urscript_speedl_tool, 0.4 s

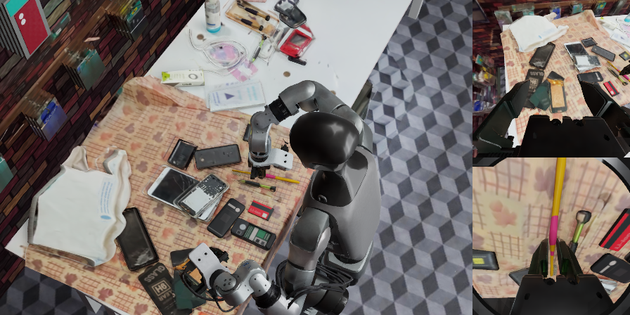R 70 1671 928, 7 100 -1, -17 0 -99, 11. L -95 1508 596, -52 58 62, 74 -6 67, 82. Camera 1684, 0 86 51, 100 0 0

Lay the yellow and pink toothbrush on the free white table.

speedl(in_tool([0.056, -0.076, -0.094, -0.02, 0.01, 0.48]), a=5) # right
rq_move(255) # right
speedl(in_tool([0.000, 0.000, 0.000, 0.00, 0.00, 0.00]), a=5) # left
rq_move(0) # left
